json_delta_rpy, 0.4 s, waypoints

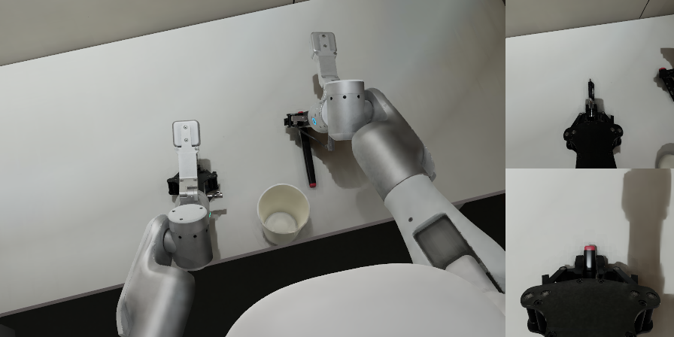R 628 -123 17, 40 11 -91, -5 -99 -14, 15. L 564 99 13, 70 -6 -71, -7 -100 1, 11. Camera 106 70 1125, 37 -7 -93, -18 -98 0

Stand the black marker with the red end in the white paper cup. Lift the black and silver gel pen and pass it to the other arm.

{"right": {"position": {"x": -16.9, "y": -1.2, "z": 92.8}, "rotation": {"roll": 9.7, "pitch": -18.7, "yaw": 5.8}, "grip": 0.00}, "left": {"position": {"x": -29.1, "y": 3.8, "z": 60.0}, "rotation": {"roll": -2.9, "pitch": -6.2, "yaw": -9.9}, "grip": 0.00}}
